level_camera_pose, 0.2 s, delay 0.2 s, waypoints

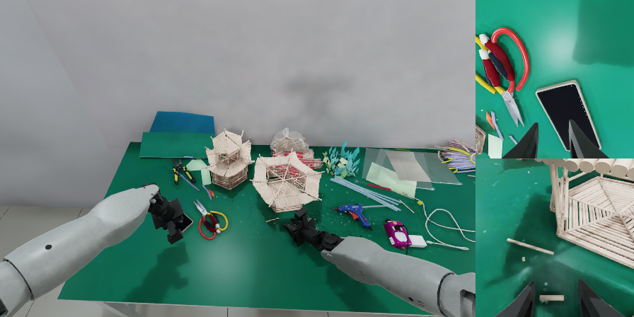R 210 884 466, -52 50 69, 80 0 60, 39. L -224 787 422, 17 97 15, -87 22 -44, 27. Base. Camera 909, 0 73 69, 100 0 0
R552721367448550569580500560039 L444697355517597515413522456027 B500500500

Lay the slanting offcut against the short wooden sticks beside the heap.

R551723365448550569580500560038 L444696355517598514412522457028 B500500499
